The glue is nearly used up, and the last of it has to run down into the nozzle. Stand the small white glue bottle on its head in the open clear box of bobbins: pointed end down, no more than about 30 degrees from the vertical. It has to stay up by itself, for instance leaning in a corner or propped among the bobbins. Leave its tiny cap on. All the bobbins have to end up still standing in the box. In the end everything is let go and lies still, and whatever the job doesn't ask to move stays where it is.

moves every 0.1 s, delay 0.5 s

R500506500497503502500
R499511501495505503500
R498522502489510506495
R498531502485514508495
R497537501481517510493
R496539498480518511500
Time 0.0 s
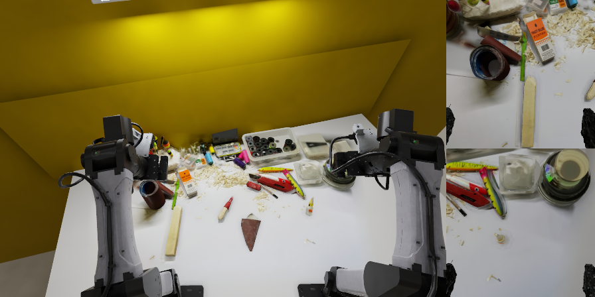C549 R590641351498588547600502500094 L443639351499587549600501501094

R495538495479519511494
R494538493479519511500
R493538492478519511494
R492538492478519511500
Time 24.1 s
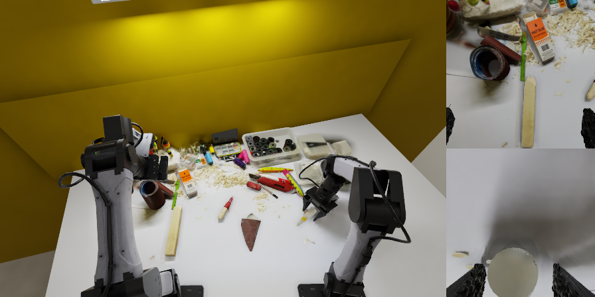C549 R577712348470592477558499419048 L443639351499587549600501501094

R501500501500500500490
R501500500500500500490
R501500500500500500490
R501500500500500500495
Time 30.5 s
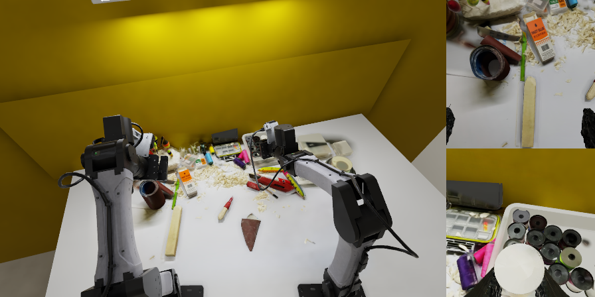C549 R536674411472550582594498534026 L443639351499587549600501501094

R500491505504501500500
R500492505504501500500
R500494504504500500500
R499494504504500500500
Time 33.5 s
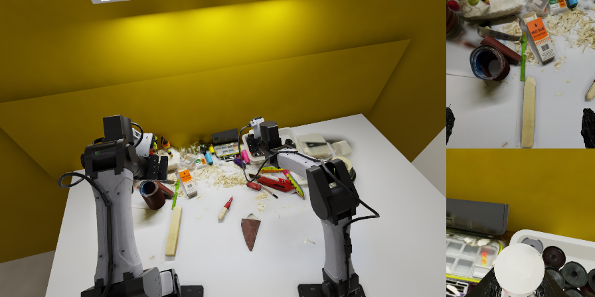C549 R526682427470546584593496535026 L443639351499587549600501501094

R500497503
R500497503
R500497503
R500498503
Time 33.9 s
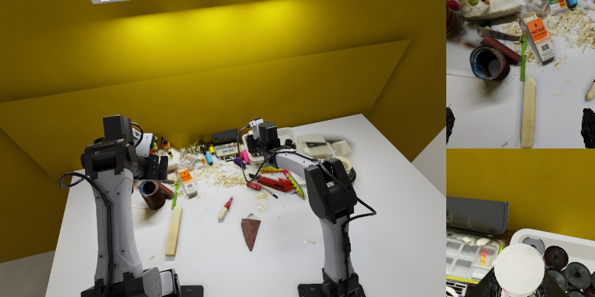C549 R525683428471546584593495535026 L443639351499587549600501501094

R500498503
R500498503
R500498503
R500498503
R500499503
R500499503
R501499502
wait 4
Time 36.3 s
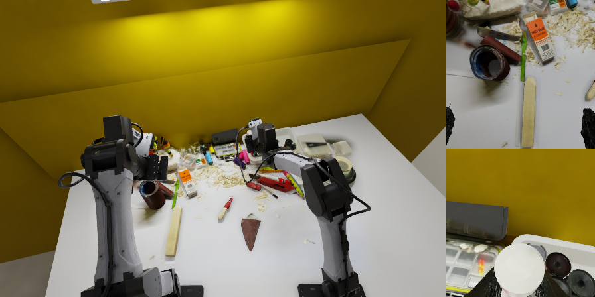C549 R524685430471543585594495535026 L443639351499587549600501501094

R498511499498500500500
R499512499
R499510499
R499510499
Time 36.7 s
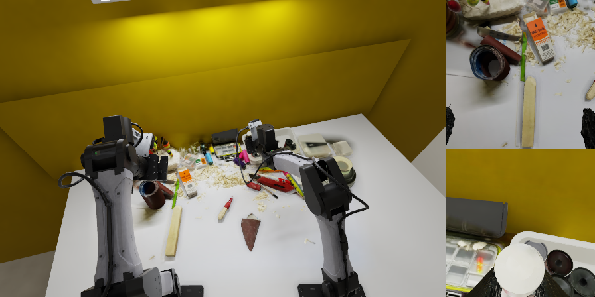C549 R524687430471544585594495534026 L443639351499587549600501501094

R499511499498500500500
R499510499
R499512499
R499512499498500500500
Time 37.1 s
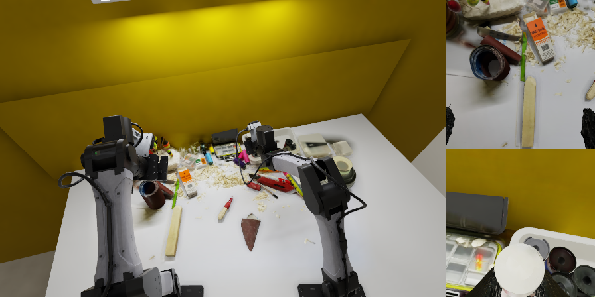C549 R524689430471545585594495535026 L443639351499587549600501501094

R499510499
R499511499
R499511499498500500500
R499510499
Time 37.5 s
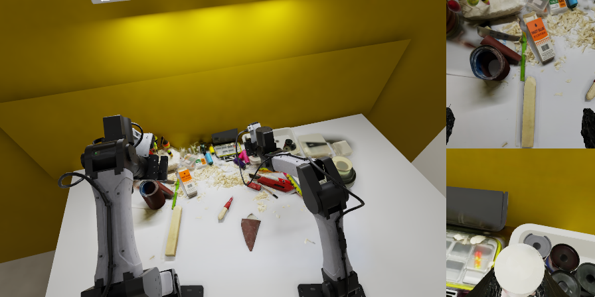C549 R524691430472546584594495535026 L443639351499587549600501501094

R499508498
R499505498
R499504498
R499504498
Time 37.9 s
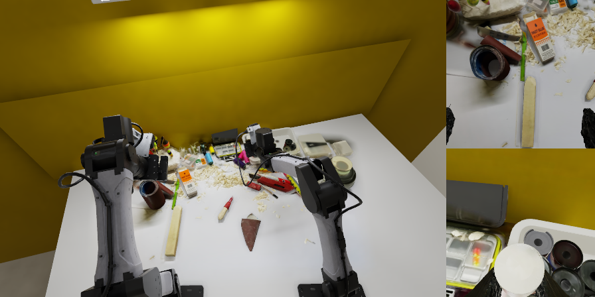C549 R524694430472546584594495535026 L443639351499587549600501501094

R499504498
R499504498
R499504498
R499504498
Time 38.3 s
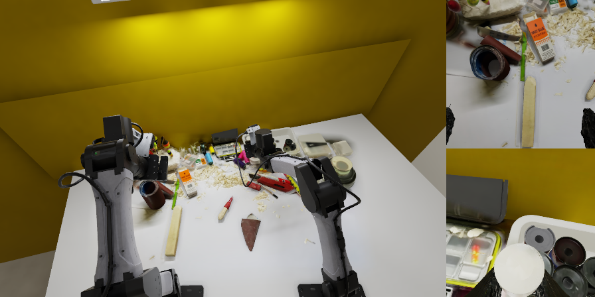C549 R524695430472547584594495535026 L443639351499587549600501501094

R499504498
R499504498
R499504498
R500503498
R500503499
R500503499
R500503499
R500502499
R500502499
R500502499
R500502499
R500502499
R500502499
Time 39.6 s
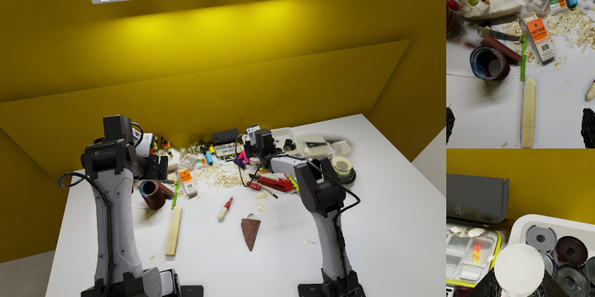C549 R524696430472547583594495535026 L443639351499587549600501501094

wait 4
R501501499499500500537
R501501499499500500537
R501501499499500500522
hold
hold
hold
R501493497
R502485496
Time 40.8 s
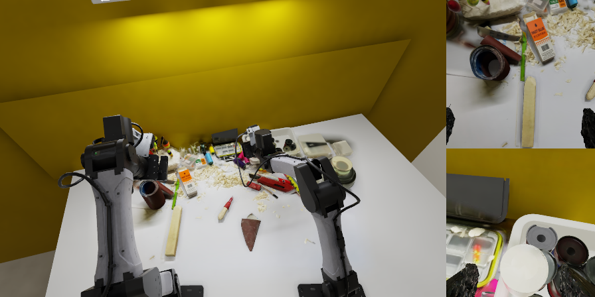C549 R524696430472547583594495535061 L443639351499587549600501501094

R503469491
R505454486
R509439475
R511428466503500501500
R515431455503500501500
R516442449
R512464461
R508479476
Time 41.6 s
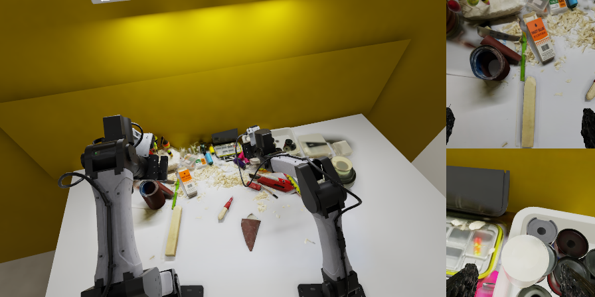C549 R524694428472550582594495535062 L443639351499587549600501501094

R505490489
R505497491
R505495492
R504493492
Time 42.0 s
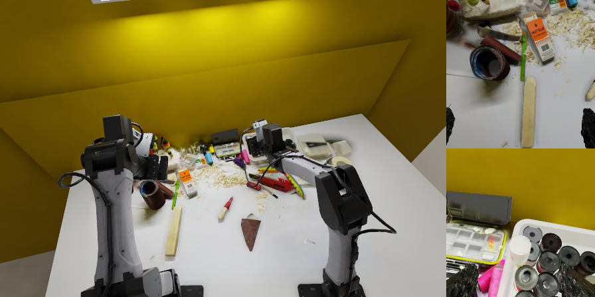C549 R528676417471547584594496535062 L443639351499587549600501501094

R504492493
R504493493
R504492493
R504492493
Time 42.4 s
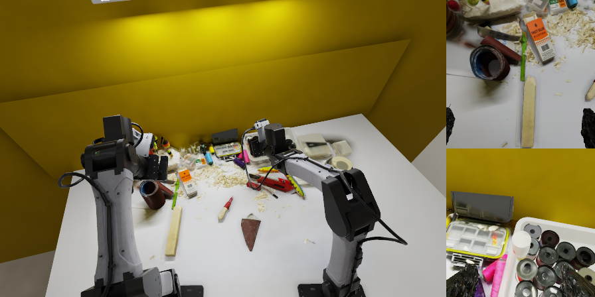C549 R529674414471547583594496535062 L443639351499587549600501501094

R504492493
R504492493
R504492493
R504491494
R503489496
R502490498
R501495499
hold
R500502500
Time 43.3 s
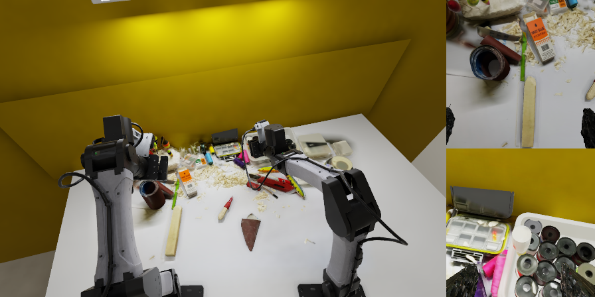C549 R529675413471549582594496535062 L443639351499587549600501501094

R500502500
hold
hold
hold
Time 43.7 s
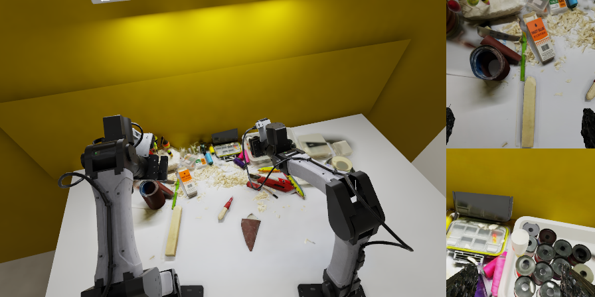C549 R530671413471547583594496535062 L443639351499587549600501501094

hold
hold
hold
hold
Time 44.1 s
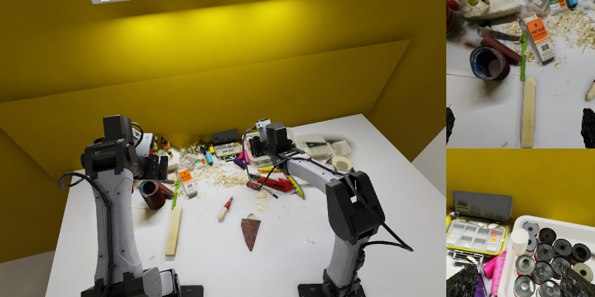C549 R530672413472548583594495535062 L443639351499587549600501501094

hold
hold
hold
hold
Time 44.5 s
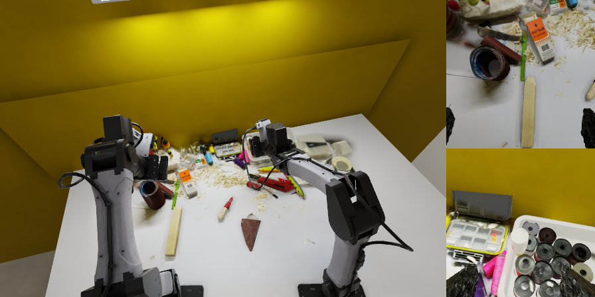C549 R530672413472548583594495534062 L443639351499587549600501501094

hold
hold
hold
hold
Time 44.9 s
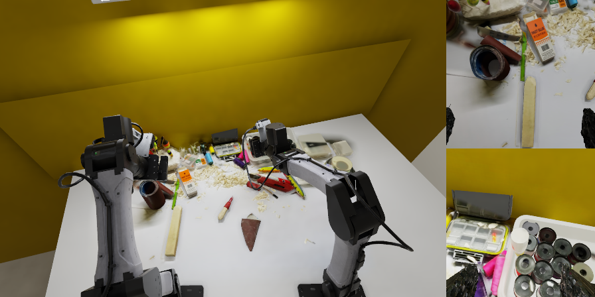C549 R530672412472548583594495535062 L443639351499587549600501501094

done
